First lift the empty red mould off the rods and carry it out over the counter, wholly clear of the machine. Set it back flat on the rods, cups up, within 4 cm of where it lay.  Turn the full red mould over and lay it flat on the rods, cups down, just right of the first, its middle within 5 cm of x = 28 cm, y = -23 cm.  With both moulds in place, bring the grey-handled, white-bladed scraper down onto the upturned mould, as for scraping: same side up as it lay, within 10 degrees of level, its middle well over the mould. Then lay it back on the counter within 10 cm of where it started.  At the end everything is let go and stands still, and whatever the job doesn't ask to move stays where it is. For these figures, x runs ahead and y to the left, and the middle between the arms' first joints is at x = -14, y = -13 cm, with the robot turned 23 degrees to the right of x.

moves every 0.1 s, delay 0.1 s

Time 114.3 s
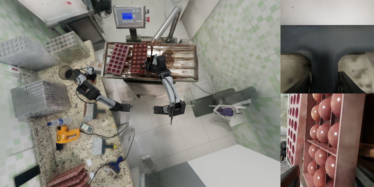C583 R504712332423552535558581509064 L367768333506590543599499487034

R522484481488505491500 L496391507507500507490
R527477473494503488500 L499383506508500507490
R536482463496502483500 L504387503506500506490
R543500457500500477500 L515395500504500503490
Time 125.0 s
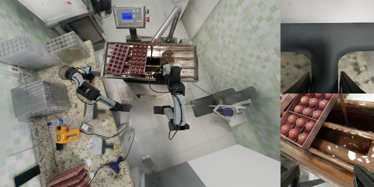C583 R530696313448567553585531543064 L366761327507595530599496490034

L484514517511504506500
L488506516510503505500
L493505512508503503500
L496504511507502502500
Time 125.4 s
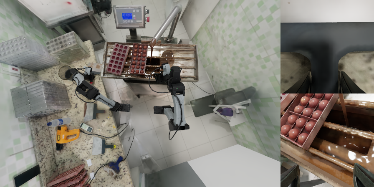C583 R530696313448567553585531543064 L363768330503594533599501489034

L497503510507502501500
L498501508506502500500
L499500508506503500500
L500499507505503499500
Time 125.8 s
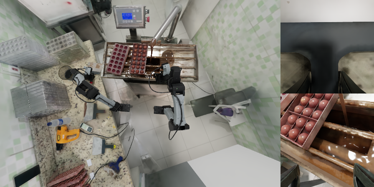C583 R530696313448567553585531543064 L362770330502594534599503489034

L500498507505502499500
L501498507505502499500
L500498507505502499500
L501498507505502499500
L501498506505502499500
L501498506504502499500
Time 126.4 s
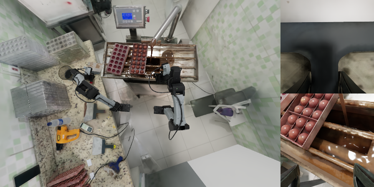C583 R530696313448567553585531543064 L362770330502593535599502488034

L501498505503502500500
L501499504
L500499503
L500499502
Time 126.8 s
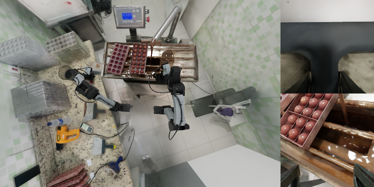C583 R530696313448567553585531543064 L362770331504593538599501487034

hold
hold
L500499500500500500531
L500498500500500500531
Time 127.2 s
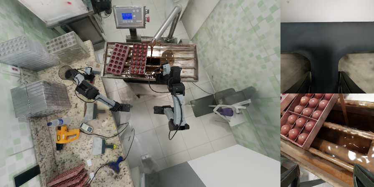C583 R530696313448567553585531543064 L362770332504592538599502487040

L500498500500500500518
hold
L499490498
L499482496
L498462494
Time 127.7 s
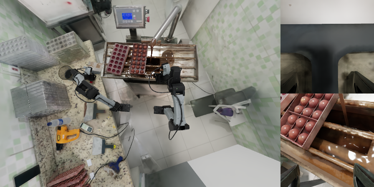C583 R530696313448567553585531543064 L362769332504592539599501486064

L497443492
L494433492
L494432491502499503500
L498447490
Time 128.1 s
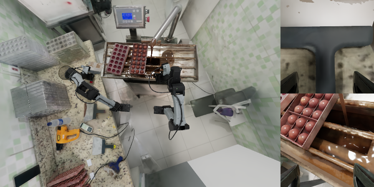C583 R530696313448567553585531543064 L361759331504592538599501486064

L502464490
L503478491
L501482494
L498482496
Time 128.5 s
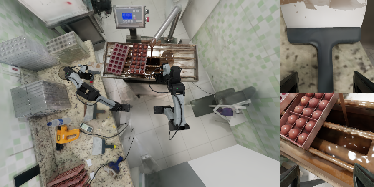C583 R530696313448567553585531543064 L362751329505592538599500486064

L497482498502499503500
L496482498502499503500
L496482498502499503500
L496484498502499503500
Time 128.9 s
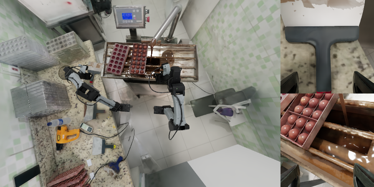C583 R530696313448567553585531543064 L362751329506593537599500486064

L497487499
L498493500
hold
L500502500
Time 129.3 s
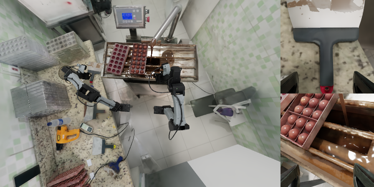C583 R530696313448567553585531543064 L361746328503592539599503487064

L500504500
L500504500
L500504500
L500503500
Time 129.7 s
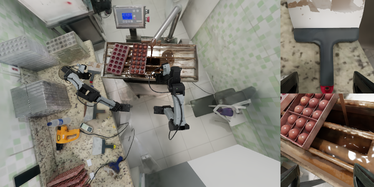C583 R530696313448567553585531543064 L361746329503592539599503487064

L500503500
L500503500
L500503500
L500503500
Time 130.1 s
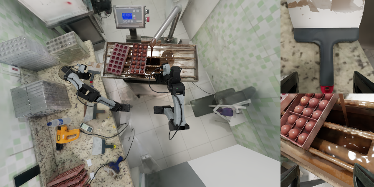C583 R530696313448567553585531543064 L361746329503592539599503487064

L500503500
L500503500
L501503500
L501503499
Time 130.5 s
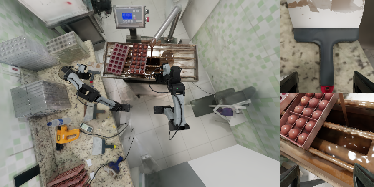C583 R530696313448567553585531543064 L361746329503592539599503487064

L501503499
L501503499
L501503499
L501503499
L501503499
L501503499
done
